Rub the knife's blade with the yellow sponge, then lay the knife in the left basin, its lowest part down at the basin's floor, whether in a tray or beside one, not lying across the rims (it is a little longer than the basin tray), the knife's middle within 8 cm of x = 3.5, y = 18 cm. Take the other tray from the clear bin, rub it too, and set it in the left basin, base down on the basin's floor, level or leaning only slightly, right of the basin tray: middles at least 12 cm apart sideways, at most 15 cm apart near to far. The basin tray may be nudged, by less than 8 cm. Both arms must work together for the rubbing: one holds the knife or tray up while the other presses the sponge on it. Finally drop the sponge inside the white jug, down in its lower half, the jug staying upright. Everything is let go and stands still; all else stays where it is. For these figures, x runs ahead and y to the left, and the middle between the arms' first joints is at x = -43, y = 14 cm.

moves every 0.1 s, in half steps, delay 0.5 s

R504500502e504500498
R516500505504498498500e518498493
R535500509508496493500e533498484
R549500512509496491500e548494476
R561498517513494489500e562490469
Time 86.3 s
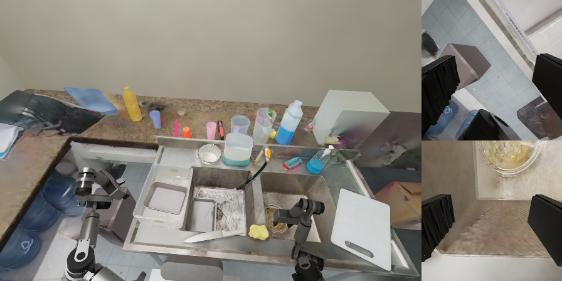C546 R608777348498600505600502492072e614760307 L389724371504596526573515433072e356714352

R570494519515490485500e571484461
R572490519515488485500e581476456
R570484521517484485500e588464449
R564478519517480485500e592454445
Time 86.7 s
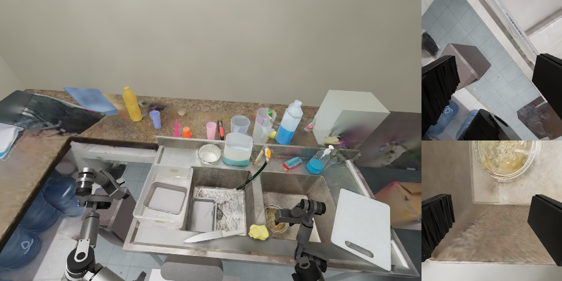C546 R613777351501600509600500494072e619760305 L389724371504596526573515433072e356714352

R557472516515478485500e594440443
R543466515513476487500e592424445
R525464512511472489500e588410447
R506468504508470493500e581398450
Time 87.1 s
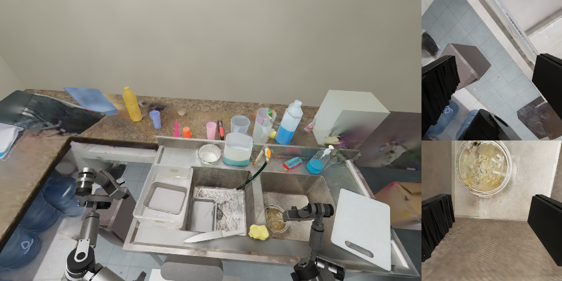C546 R627775357510597523599489502072e634755296 L389724371504596526573515433072e356714352

R488468499504470498500e571388457
R467476488498472502500e558380468
R452482481494472506500e546372476
R438486475491474511500e533368488
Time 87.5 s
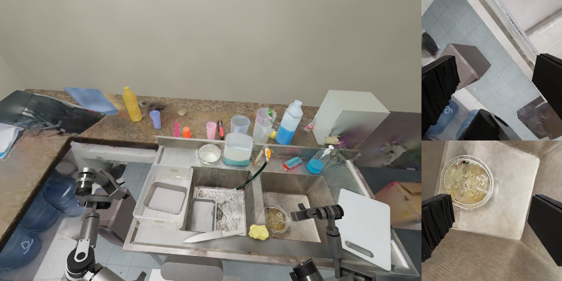C546 R636769362513592538596479518072e653742285 L389724371504596526573515433072e356714352

R428490469489478513500e520370503
R421496460483480515500e507372514
R419502456479486518500e496380526
R415502458479492518500e485390535
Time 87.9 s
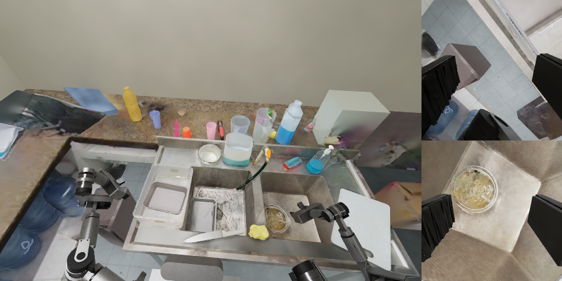C546 R630763362502590543590479539072e667718277 L389724371504596526573515433072e356714352

R419506458479496518500e477400542
R425512457477498518500e473418546
R431508467479502514500e468428549
R436508471481504513500e466440551
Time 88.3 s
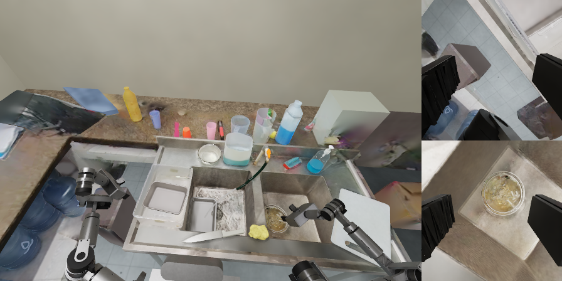C546 R613761355484593534584494554072e671691277 L389724371504596526573515433072e356714352

R446512474483506511500e467452545
R456510479485506509500e469464540
R465510483486504507500e474474534
R475508488492504503500e480482526
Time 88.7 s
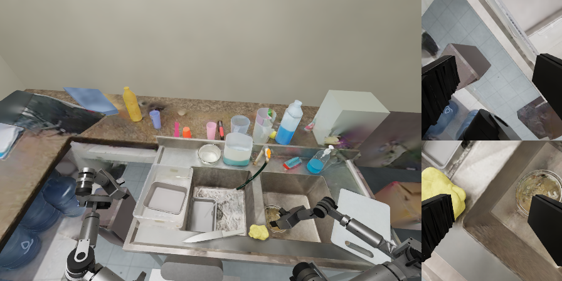C546 R595762348470593520582514555072e667671286 L389724371504596526573515433072e356714352

R485504491494502502500e489490515
R494500496e496496506
hold
hold
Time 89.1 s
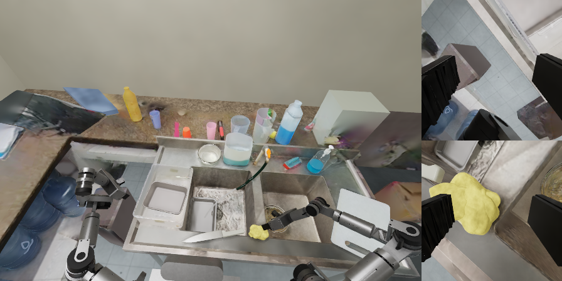C546 R584764343463592511583528549072e661661294 L389724371504596526573515433072e356714352

hold
hold
hold
hold
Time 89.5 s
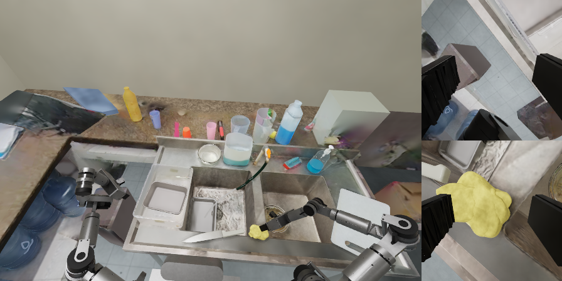C546 R582765342461592508583531547072e658659297 L389724371504596526573515433072e356714352

R466500495501480486500
R433500489500460472500
R423500488498450468495
R425502488498450470495
R423502490500452470500
R423502488500452470500
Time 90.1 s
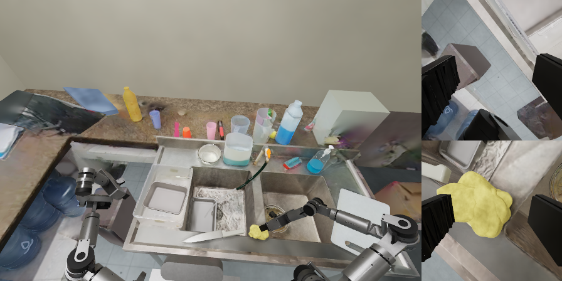C546 R582765342461592508583531547072e658659298 L389724371504596526573515433072e356714352

R423500488498454470494
R423500490498454470494
R421502490500452470495
R423502488500452470500
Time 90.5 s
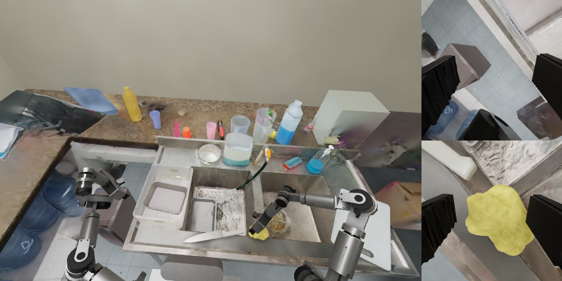C546 R565765340484599497565513575068e628646321 L389724371504596526573515433072e356714352

R421500488498452470500
R421500490498452470500
R421502488498454472494
R421502490500454470494
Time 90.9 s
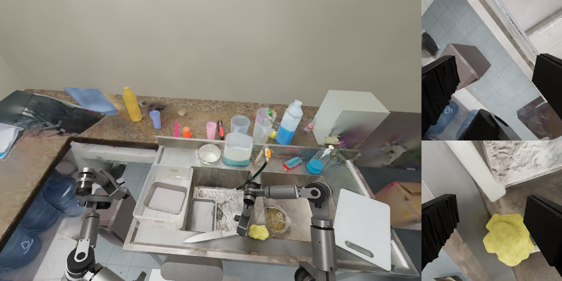C546 R548764338509599495536501593062e595645330 L389724371504596526573515433072e356714352

R453502493501474484500
R488502495
hold
hold
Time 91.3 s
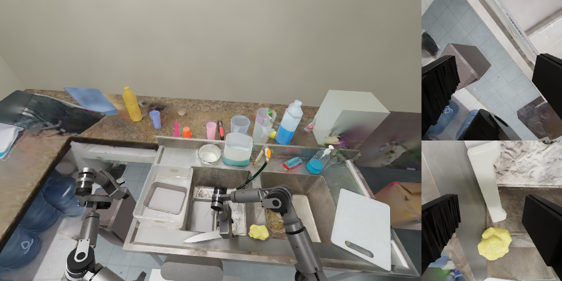C546 R532764337533595501500499600058e565650329 L389724371504596526573515433072e356714352

hold
R520528501
R538554501500498500500
R538552499
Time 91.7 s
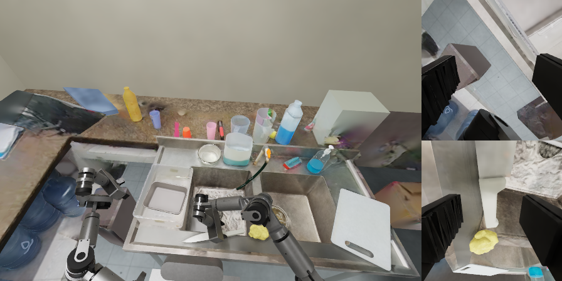C546 R523764335541591507483500599055e550656325 L389724371504596526573515433072e356714352

R528544500
R520536501e512530523
R516528501e514530523
R506516500498498500460
R502504498500498500460
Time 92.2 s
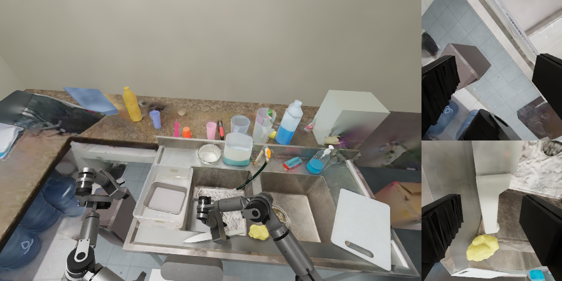C546 R528771335541591508482499598055e552658327 L389724371504596526573515433072e356714352

R500500500500500500472
R500500500500500500474
R500500500500500500474
R500500500500500500474
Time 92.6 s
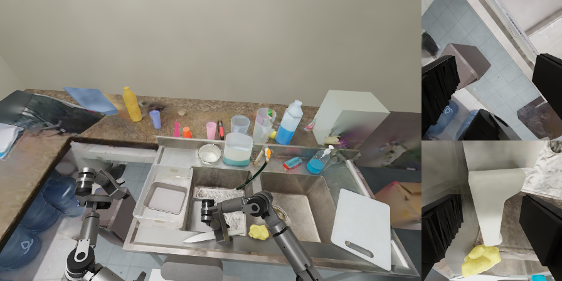C546 R532778336541591508482500598042e554663331 L389724371504596526573515433072e356714352

hold
hold
hold
hold
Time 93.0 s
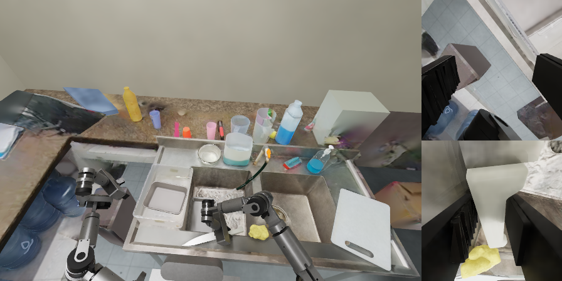C546 R532778336541591508482499598027e555662331 L389724371504596526573515433072e356714353

R518470501 L536504493500528502500
R534442501 L569510485500556506500
R539430507500508500490 L579512482501562508500e521490510
R537428509500516500490 L579510484500562506500e513484509
R519454513500534500490 L575512484501562508500
R501480516500550500490 L579510484500562506500
R499490516500554500490 L579510482501562508500e549494516
R499492514500554500490 L579510482503562508500e547490515
R497492514500554500490 L577508484503560508500
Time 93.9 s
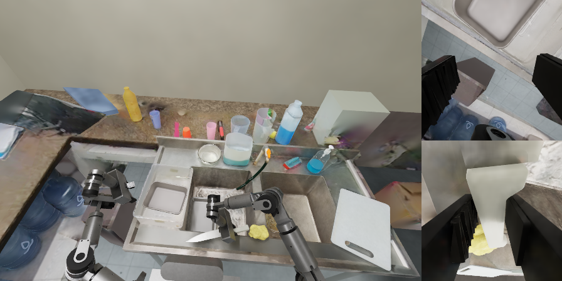C546 R538769336542591507484500599027e561655331 L402726368510597523546516413072e361714355

R497490516500554500490 L581508482503560510500
R497490516500554500490 L581506482505562510500
R495492516500556502490 L581506482505564510500
R497492516500554500490 L579506482507562510500
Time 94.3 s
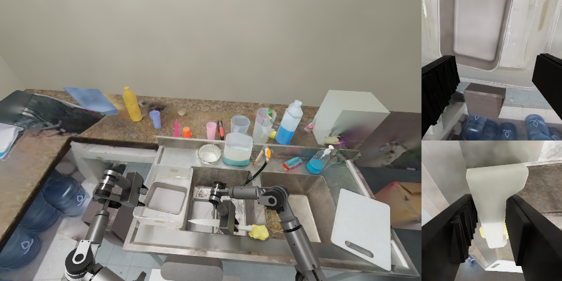C546 R540762339542591493517500599027e566654333 L418729365514597518500518402072e370713358

R497490516500554500490 L579506482507560508500
R493490515500554500490 L579506482507560508500
R493492515500554500490 L579506482507562510500
R485494515500554500490 L579508482505562510500
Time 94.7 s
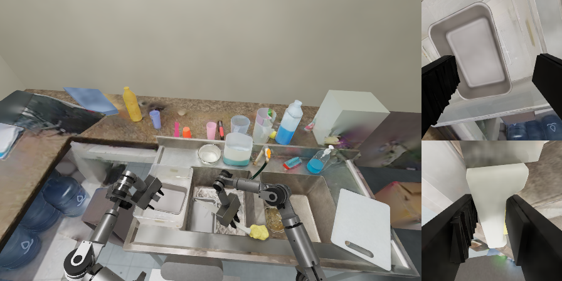C546 R540759343533591475561500580027e571658336 L437731360514598513447518417072e386713361

R477494514500554500490 L579510482503560510500
R467498510500554500490e531520514 L577512482503560510494
R461498511500554500490e531524514 L579514482501562510494
R457500511500554502490 L577514482499562510493
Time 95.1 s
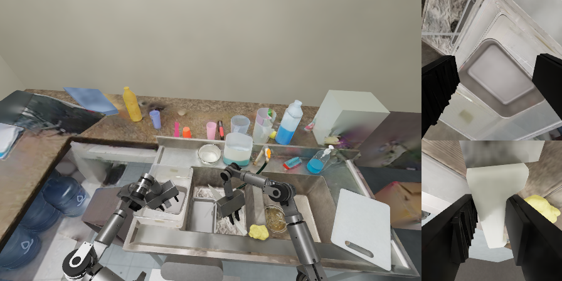C546 R538757346520591464588500547027e577660339 L455732357513599511414517453072e401711361

R453500510500554502490 L577516482499560510494
R453500510498554500490 L577516482501560510492
R453500510498552500490e525512506 L577516484499560510493
R455500509500552500490e529512506 L579516482499560510492
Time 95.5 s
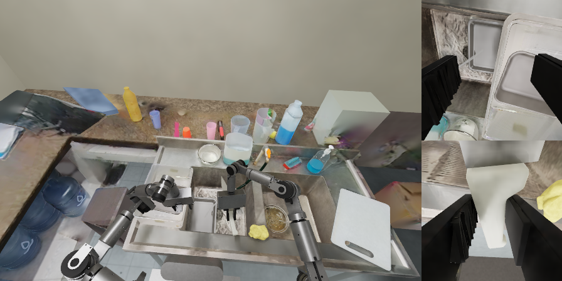C546 R532756348503591459600499506027e582662341 L472735353510599507401510499068e415708358

R453498510500554500490 L577516482499560510493
R453498510500554500490 L541510491498534506500
R455498509500552500490 L508502497500506502500e502476500
R476500504500528500490e512504501 L500500500e492480505
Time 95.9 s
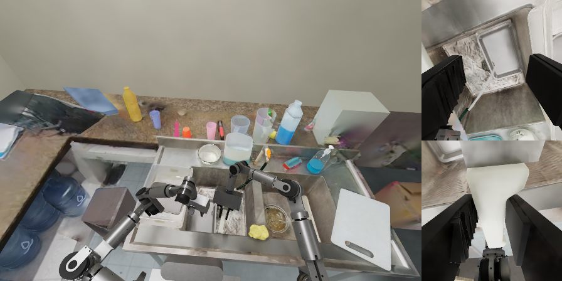C546 R522756351485591461593500464027e586663342 L489738350505600502411504546059e428703354

Re510512505
hold
hold
hold
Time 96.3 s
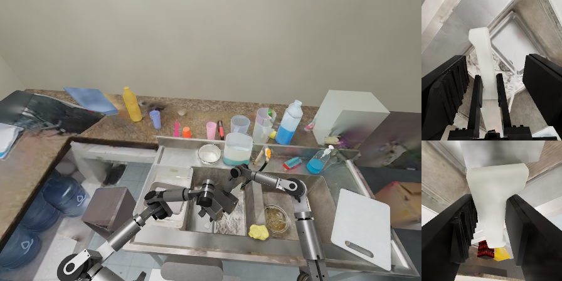C546 R511756353470591471570500428027e590663342 L502741347500600499431500573053e439697347

hold
Le490472507
Le479444510
L498498504e479434508
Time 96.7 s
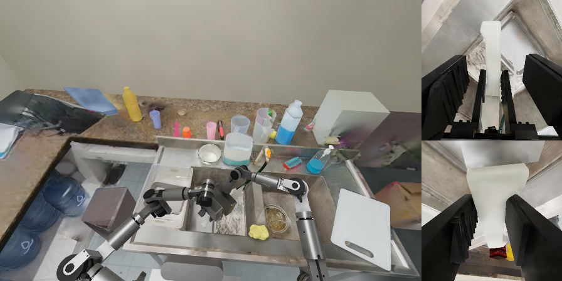C546 R509757353468591474564501423027e591664342 L501741347499600500431500573053e438694348

Le480428503
L500498504e478420500
L498496506e477412494
L498498506e481408485
L498500504e484408477
L496500506e488406471
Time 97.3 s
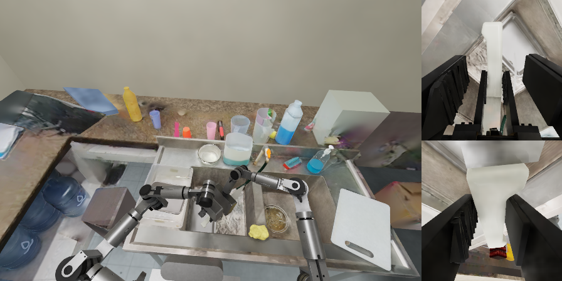C546 R509757353468591474564501423027e591664342 L501741346499600500432499573053e435686349

L497500510500494498500e493408462
L499500510500494498500e499410456
L499498510500494498500e504414448
L499498508500494498500e508418441
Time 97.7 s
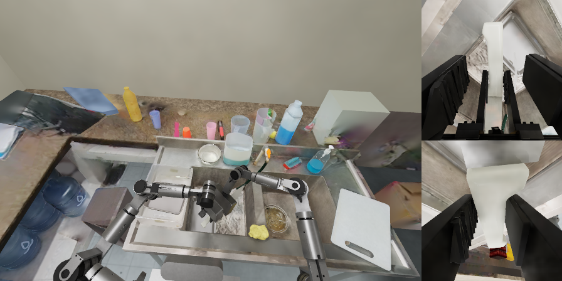C546 R509757353468591474564501423027e591664342 L502741346499600500433499574052e433673348

L499496512500494498500e513424435
L501496512500494496500e519430430
L503496514502494496500e524434424
L501494512502494496500e530442418
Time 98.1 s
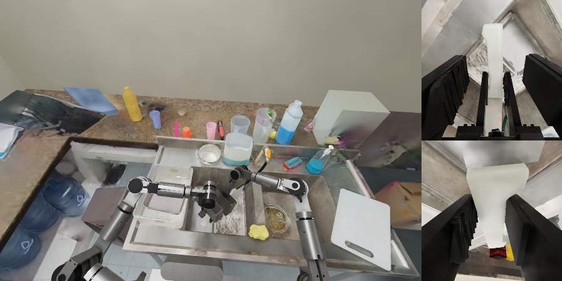C546 R509757353468591474564501423027e591664342 L501741346498600500433499574052e433660342

L505494512502496496500
L503492514
L505496508e512480467
L504498504e512482469
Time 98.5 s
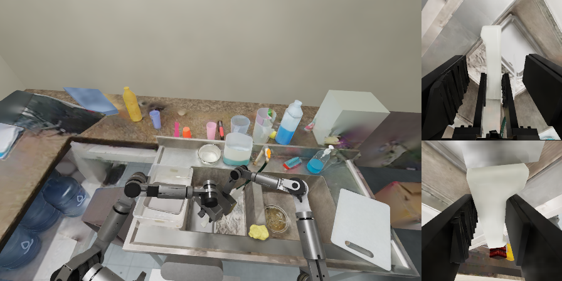C546 R509757353468591474564501423027e591664342 L500741346498600499432499573052e435650334

hold
hold
hold
hold
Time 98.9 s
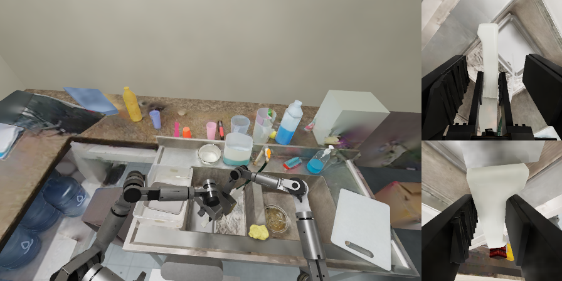C546 R509757353468591474564501423027e591664342 L500741347498600499431499572052e437646328

hold
hold
hold
hold
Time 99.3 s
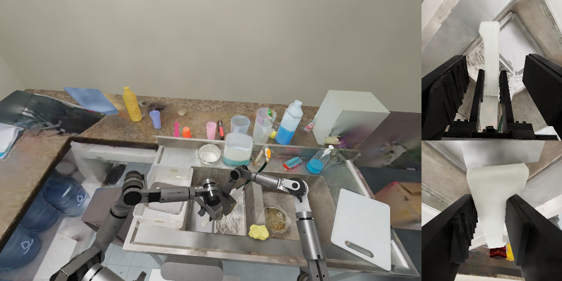C546 R509757353468591474564501423027e591664342 L501741347499600500430500572052e438644326

L502530500
L504560500
L502568500
L502566498e503542536
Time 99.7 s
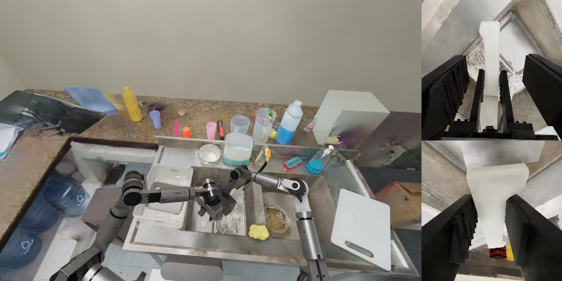C546 R509757353468591474564501423027e591664342 L501741347499600499430500572052e439644325

L500554498e497540542
L502546494
L500526498500500500460
L498508500500500500460
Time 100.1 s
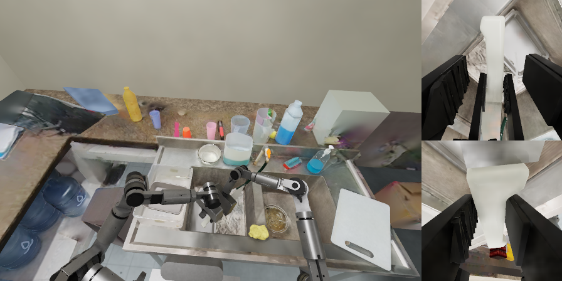C546 R509757353468591474564501423027e591664342 L502748347500600500431500572052e440646326

L498500500500498500474e497506508
L500500500500498500477
L500500498498500500477
L500500498500500500477
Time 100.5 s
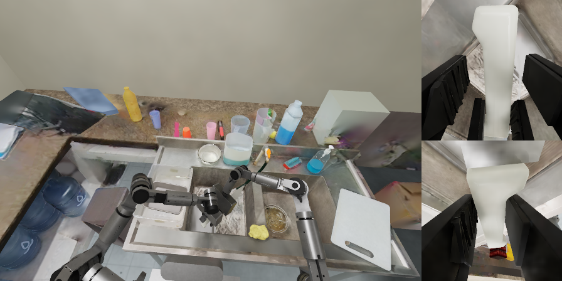C546 R509757353468591474564501424027e591664342 L502759347499600500431500572040e441653331

hold
hold
hold
hold
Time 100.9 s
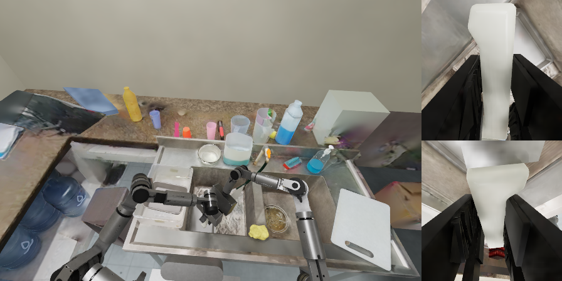C546 R509757353468591473565501424027e591664342 L502759347499600501431499572025e441653332

R500498500500500500514
R500500500500500500510
hold
hold
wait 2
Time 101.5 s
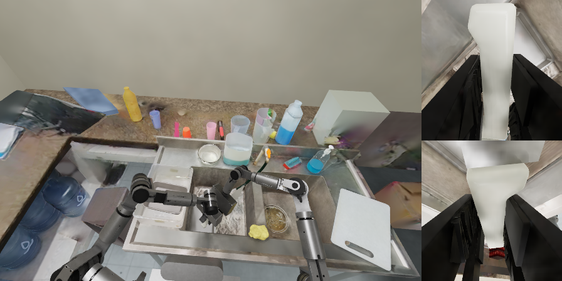C546 R509757353468591473565500424027e591664342 L502759347500600500431499572025e441653332

hold
R506468504500500500510
R513434509500500500510
R544450503499516490509
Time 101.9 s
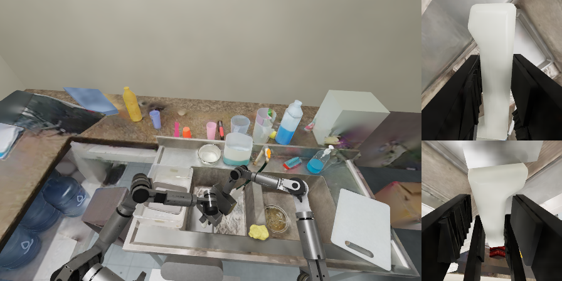C546 R509756353468591473564500423037e591663342 L502760347499600500430499572025e441653332

R574478493499530482507
R589496485498536478505e560466475
R597512481498538474500e558474476
R597514483498538476505
R599514485496540476500
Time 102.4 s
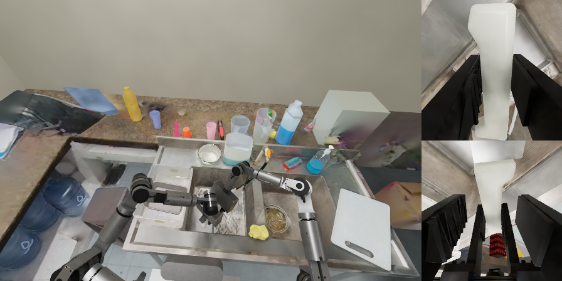C546 R512749354469591474562499422049e594660340 L502760347499600500430499572025e441653332

R597514483496540474505
R597514481498540474500
R597514481498538474500
R597514483496538476500
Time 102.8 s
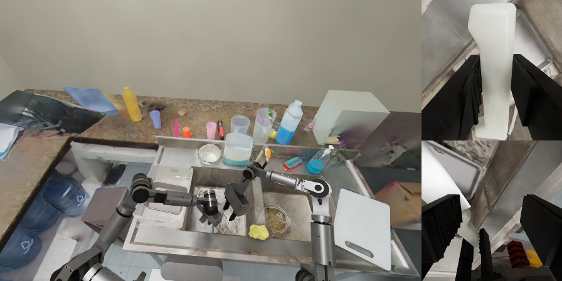C546 R532749351479596479536488408058e605652335 L502760347499600500430499572025e441653332

R599516483496540476507
R597516481498540474507
R553508490499522486500e499480484
R510500499e492488495
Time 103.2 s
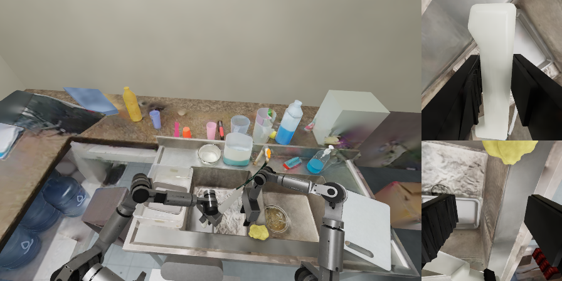C546 R553752346492598482503482402065e613645328 L502760347499600500430499572025e441653332

hold
hold
hold
R489534493
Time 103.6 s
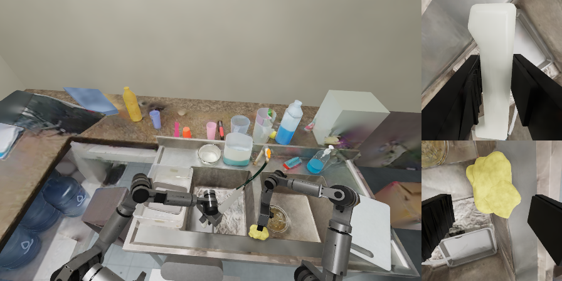C546 R572755343503598481473482405071e617642324 L502760347499600500430499572025e441653332

R479570484
R489570481
R499560482e460510523
R501556484e457508519
R505554488
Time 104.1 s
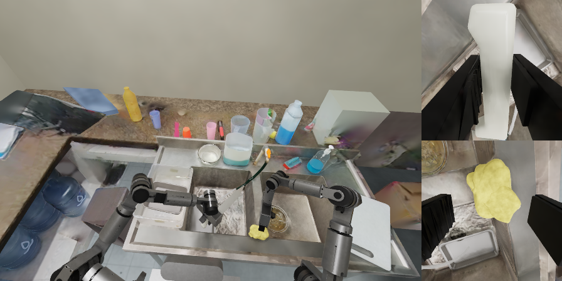C546 R573756343503598481471482406071e616641323 L502760347499600500430499572025e441653332

R503530492500502498460
R502508496500502498460
R500500500500500500460
R502500500500500500460
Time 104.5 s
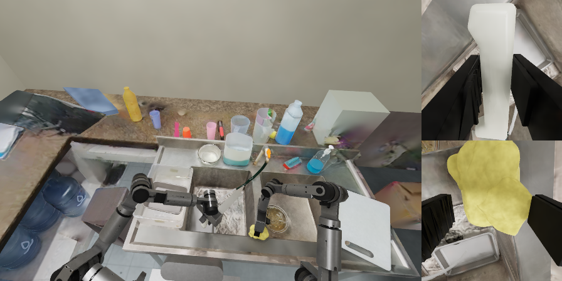C546 R570770340503598481471483406071e610644329 L502760347499600500430499572025e441653332

R500500500500500500460
hold
hold
hold
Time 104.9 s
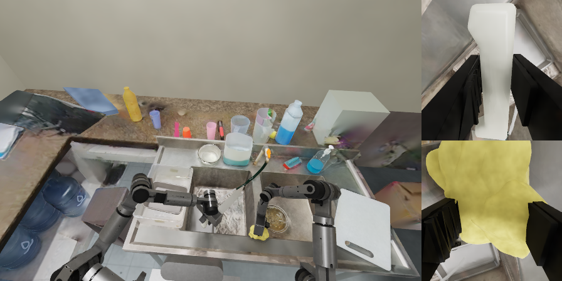C546 R571776338504598480470482406049e607646331 L502760347499600500430499572025e441653332

hold
R496462504
R495424510
R488420527502486504490
R483430537503474508490
R483454539503470510490
R485474539505468510490
R487478537503466510490
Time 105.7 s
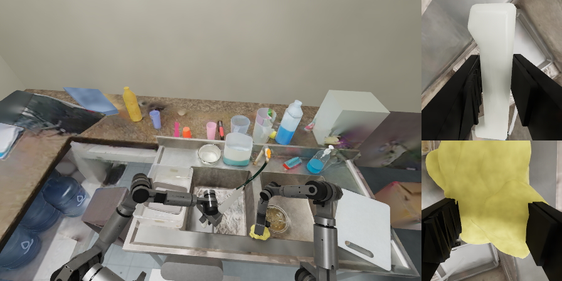C546 R571771338505598480470482406049e607644330 L502760347499600500430499572025e441653332

R487478535503466510490
R485480537503468510490
R487480537503466510490
R487480537503466510490
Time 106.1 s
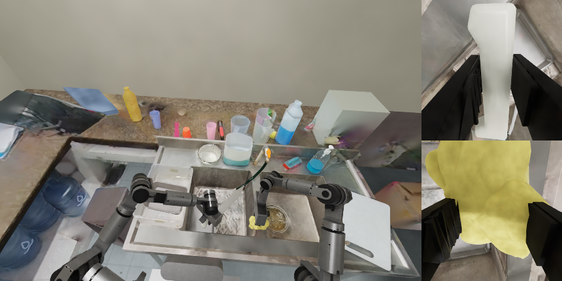C546 R568758346503598483491483402049e610641325 L502760347499600500430499572025e441653332

R487480537503466510490
R487480537503466510490
R485478537503468510490
R485478537503466510490
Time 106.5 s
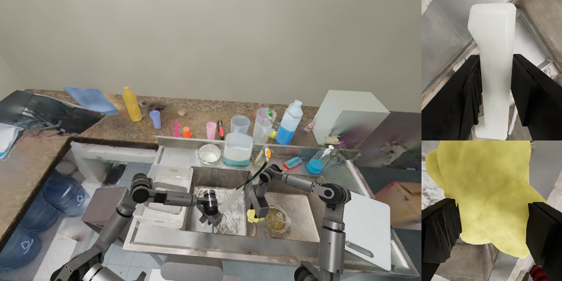C546 R565753354500599485518485403049e612643327 L502760347499600500430499572025e441653332

R483480539503466510490
R460488549503470510490
R438494555503472508490
R422506552502486504490
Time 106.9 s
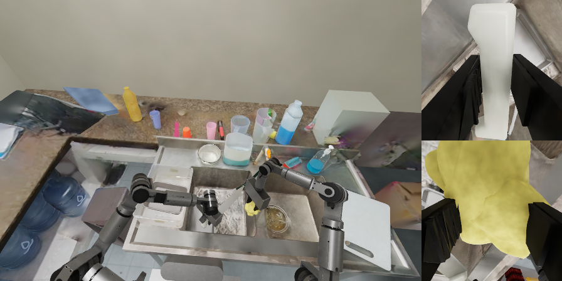C546 R562748362497599486545489411049e612645329 L502760347499600500430499572025e441653332

R409516549
R446512526
R486504507
hold
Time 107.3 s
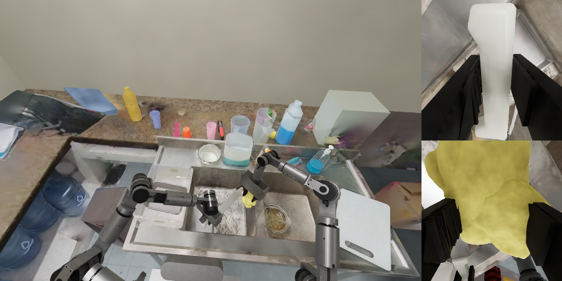C546 R556744372493599487566495425049e607650333 L502760347499600500430499572025e441653332

hold
hold
R500516500
R502532500
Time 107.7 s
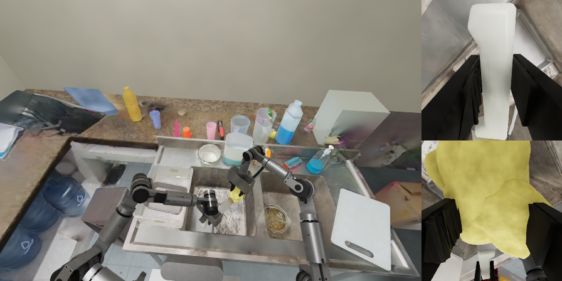C546 R541746379492599487569496428049e593656338 L502760347499600500430499572025e441653332

R498532494
R489528489 Le495510512
R478516480 Le493510515
R472506470
R459500459
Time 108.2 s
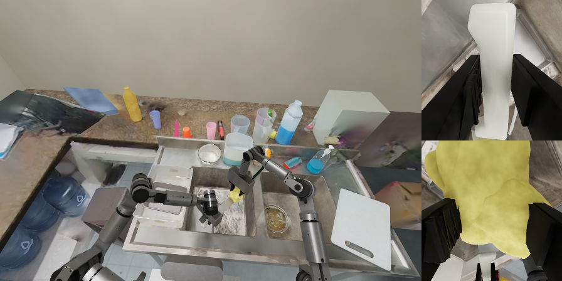C546 R542747380492599488569497428049e593656339 L502760347499600500430499572025e441653332

R446496450
R453494455
R465496464 L500500502502500498490
R498498498
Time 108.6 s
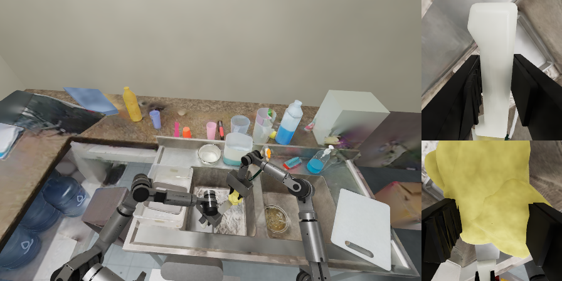C546 R540753377493599488568496427049e593657339 L501761346498600499430499572025e440655334

R526502526
R545504543
R558504556
R550504548 L502500500502500498490
